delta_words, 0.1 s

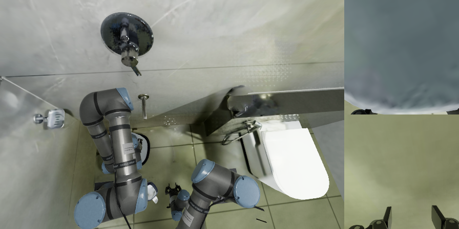R 87 1412 -141, -5 84 54, -100 0 -9, 56. L -190 1187 135, 1 100 0, 19 0 98, 87. Camera 1457, 6 94 35, 100 -6 0

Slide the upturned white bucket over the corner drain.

R right 0 close 1 L left 24 away 5 tipaway 0 open 1
